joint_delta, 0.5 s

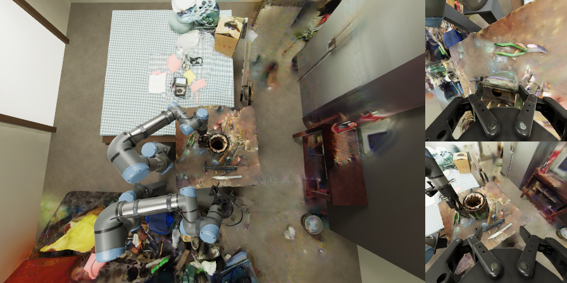R joints -60 -104 -75 -64 119 -45, 595 156 423, 9 61 -78, 99 -14 0, 87. L joints -27 -86 -117 -85 78 -125, 328 410 162, 5 -37 -93, -15 92 -37, 84. Camera 480 245 1391, -5 14 -99, 94 35 0

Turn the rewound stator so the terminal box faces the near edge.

R500500500500500500501 L500517483505489477499
